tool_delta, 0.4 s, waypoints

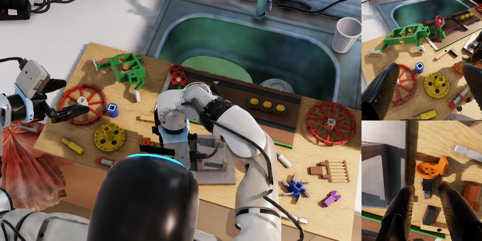R -12 812 362, 1 100 -9, -99 0 -11, 31. L -222 683 424, 71 48 51, 63 -12 -77, 78. Camera 860, 0 88 47, 100 0 0

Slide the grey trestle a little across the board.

R531424414497492505501 L496600608469497526472
